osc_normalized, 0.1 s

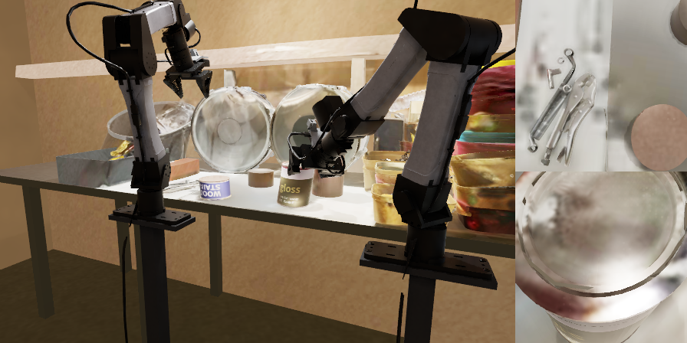R 241 -17 101, 56 59 -58, 65 -75 -14, 94. L 271 360 314, 49 2 -87, 1 -100 -2, 94. Camera -654 -284 280, 89 41 -19, 42 -91 0

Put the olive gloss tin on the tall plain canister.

[0.024, 0.010, -0.053, -0.017, 0.016, -0.004, -1.00, 0.000, 0.000, 0.000, 0.000, 0.000, 0.000, -1.00]
